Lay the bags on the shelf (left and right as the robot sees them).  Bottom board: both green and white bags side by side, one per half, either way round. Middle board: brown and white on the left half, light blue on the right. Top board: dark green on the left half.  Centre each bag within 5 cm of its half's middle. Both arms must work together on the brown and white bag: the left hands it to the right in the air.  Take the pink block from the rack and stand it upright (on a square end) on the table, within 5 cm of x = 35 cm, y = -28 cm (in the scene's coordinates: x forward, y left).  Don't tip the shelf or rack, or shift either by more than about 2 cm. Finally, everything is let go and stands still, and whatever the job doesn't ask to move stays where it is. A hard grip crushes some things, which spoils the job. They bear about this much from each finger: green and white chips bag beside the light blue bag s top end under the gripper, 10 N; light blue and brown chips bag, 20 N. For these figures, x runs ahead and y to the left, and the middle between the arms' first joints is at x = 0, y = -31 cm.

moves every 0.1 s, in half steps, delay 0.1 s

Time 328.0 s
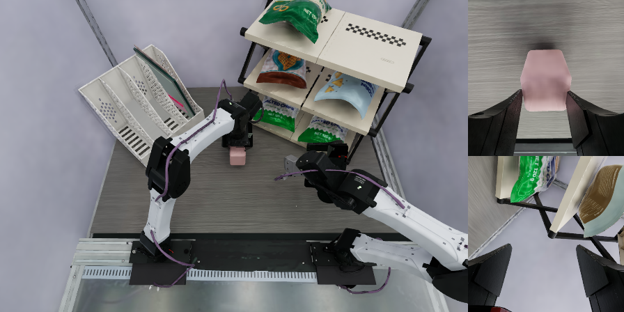C561 R572666343520554582496417555086 L498703372501595531600499499053

L514540502496506497490
L513538500495506498490
L513532500495506498490
L514524502496506497490
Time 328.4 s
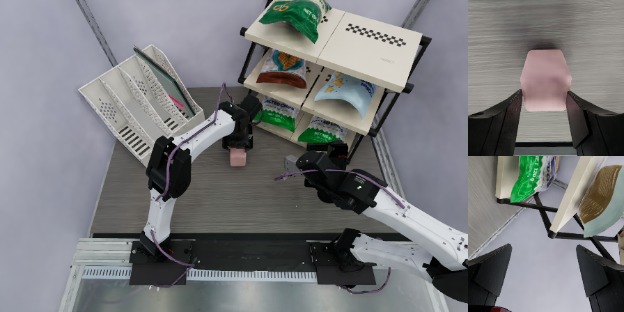C561 R572666343520554582496417555086 L498706372501595531600499499053

L514522502496506497490
L513522500496506497490
L511520499495506498490
L511522499495506498490
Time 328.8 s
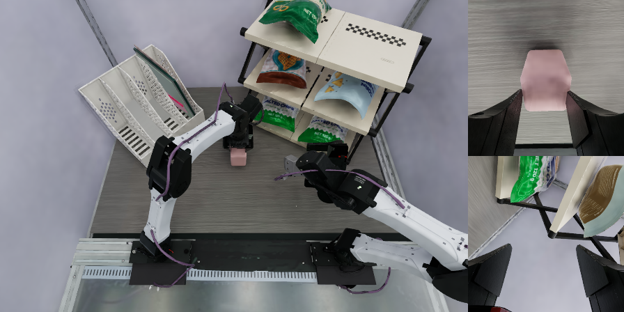C561 R572666343520554582496417555086 L499706373501595531600499499053

L511520499495506498490
L511520499495506498490
L511520499495506498490
L511520499495506498490
L511520499495506498490
L511518499495506498490
L508512498496504497490
L506502499
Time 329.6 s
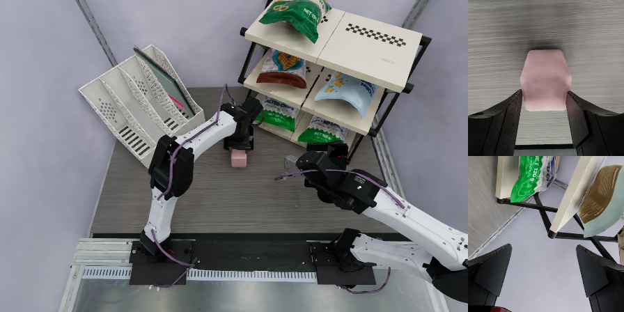C561 R572666343520554582496417555086 L499709373502596529600499497053

L506500499
L504500500
L504500500
L504500500
L504500500
L504500500
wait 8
